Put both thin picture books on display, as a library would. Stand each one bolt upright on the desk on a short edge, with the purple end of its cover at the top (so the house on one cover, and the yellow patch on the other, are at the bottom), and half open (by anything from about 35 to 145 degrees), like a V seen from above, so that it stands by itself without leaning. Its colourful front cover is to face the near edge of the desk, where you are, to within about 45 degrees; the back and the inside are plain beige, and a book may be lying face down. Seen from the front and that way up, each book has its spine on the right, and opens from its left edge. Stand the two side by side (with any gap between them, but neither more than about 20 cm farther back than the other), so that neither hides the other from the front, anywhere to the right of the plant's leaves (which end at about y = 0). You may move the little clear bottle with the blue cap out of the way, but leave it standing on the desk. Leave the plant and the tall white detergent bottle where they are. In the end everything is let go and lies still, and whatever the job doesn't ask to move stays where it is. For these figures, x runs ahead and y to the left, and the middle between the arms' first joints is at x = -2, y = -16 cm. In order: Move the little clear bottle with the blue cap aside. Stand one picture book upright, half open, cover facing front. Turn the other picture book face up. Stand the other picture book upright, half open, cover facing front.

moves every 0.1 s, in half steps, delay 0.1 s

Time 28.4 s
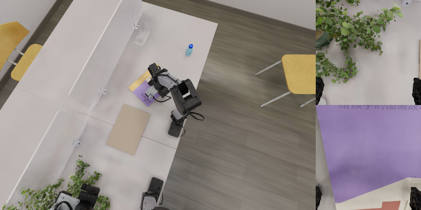C573 R499763354494600507430491570092 L422690208457589516535500594094

R498508507
R498508507
R498508507
R498508507
R498508507
R498508507
R498508507
R498508507
R498508507
R498508507
R495504512
R490498515
R487498518
R482498524
R479496527
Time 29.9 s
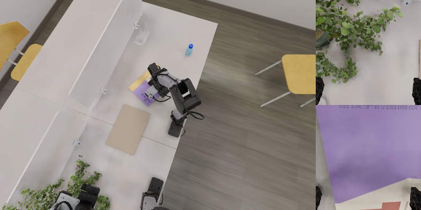C573 R499763354495600506429493570092 L422690208457589516535500594094

R475496530
R474492532506500505500
R473490537506502507500
R473488535506502507500
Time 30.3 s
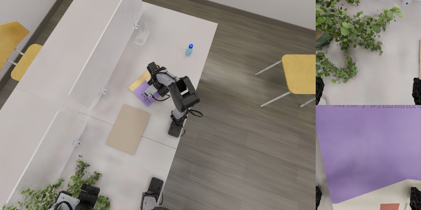C573 R498763354497600504430495571092 L422690208457589516535500594094

R474486532506500507500
R475486528506500507500
R476484526506500507500
R476484524506500505500
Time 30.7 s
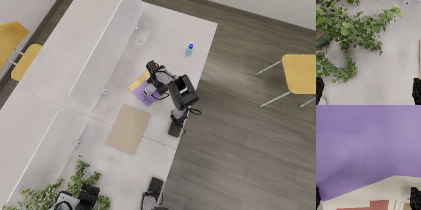C573 R497763357496600505430493571092 L422690208457589516535500594094

R474482526506500505500
R474480524504500505500
R475480522504500505500
R476480519
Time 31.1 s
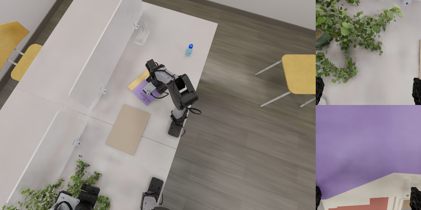C573 R496762359495600506430492571092 L422690208457589516535500594094

R477482515
R477482515
R477480515
R481482512
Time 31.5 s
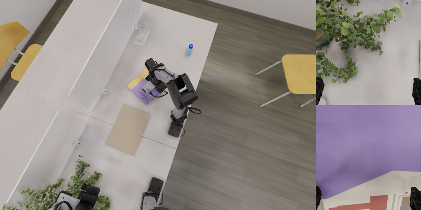C573 R494761360494600507430491571092 L422690208457589516535500594094

R482486509
R483488507
R485488506
R485490506
R485488506
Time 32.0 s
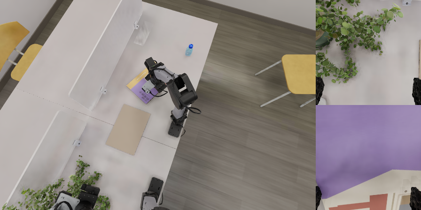C573 R494760361494600507431491571092 L422690208457589516535500594094

R487490506
R490494503
R494498500
R496500499
